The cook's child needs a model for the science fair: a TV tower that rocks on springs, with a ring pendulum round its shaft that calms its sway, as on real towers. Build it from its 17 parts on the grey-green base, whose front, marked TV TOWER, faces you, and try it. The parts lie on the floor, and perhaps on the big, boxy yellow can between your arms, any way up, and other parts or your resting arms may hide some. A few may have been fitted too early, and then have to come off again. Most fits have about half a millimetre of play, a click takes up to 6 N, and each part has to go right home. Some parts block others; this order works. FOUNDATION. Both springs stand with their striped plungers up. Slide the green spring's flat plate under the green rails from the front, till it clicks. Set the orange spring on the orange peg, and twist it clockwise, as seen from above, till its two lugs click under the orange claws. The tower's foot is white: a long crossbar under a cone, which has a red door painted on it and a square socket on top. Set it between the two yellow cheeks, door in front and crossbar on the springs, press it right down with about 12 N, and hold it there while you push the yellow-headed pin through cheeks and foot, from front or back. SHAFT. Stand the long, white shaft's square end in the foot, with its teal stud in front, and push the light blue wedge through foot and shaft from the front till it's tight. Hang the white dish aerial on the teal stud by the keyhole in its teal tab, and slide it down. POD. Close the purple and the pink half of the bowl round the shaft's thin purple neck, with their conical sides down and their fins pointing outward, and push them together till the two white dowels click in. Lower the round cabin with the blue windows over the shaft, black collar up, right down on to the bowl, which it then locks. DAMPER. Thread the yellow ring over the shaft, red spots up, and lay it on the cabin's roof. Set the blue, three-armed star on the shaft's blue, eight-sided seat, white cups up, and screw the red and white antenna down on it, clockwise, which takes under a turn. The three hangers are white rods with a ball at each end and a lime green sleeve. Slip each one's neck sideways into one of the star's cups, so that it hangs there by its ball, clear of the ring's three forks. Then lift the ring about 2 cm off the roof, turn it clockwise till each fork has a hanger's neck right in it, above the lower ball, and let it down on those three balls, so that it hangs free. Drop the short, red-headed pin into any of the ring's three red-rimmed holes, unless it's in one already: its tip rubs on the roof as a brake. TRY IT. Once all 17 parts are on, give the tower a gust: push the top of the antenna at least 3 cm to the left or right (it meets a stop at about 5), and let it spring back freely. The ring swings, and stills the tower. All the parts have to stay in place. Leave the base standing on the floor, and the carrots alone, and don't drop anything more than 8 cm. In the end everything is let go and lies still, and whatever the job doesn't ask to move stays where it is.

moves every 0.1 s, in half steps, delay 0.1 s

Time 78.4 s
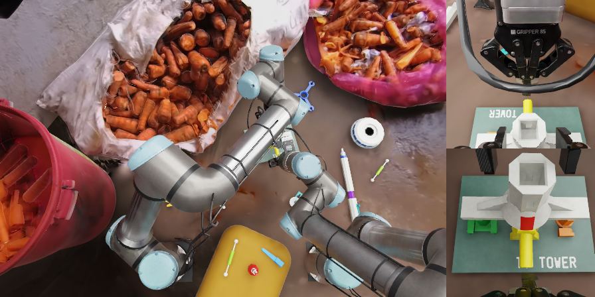C576 R558802315494597525597500523000 L549785340516581444404501474053

R663476449445508490515 L379410475476412505491
R696494448433510489529 L352418448472390506484
R717506448425512487529 L339424433468378507484
R725512446421512488532 L328428424466370507481
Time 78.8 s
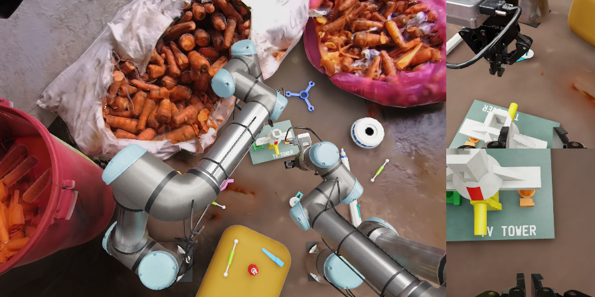C576 R578800310499600503598500520015 L534774337536576446420495440044

R729514447417512487527 L325430420464368506484
R729516447417512487517 L327432420464368506489
R727514449418512490513 L331434421464372504491
R695512454428512490500 L355444433470390504500
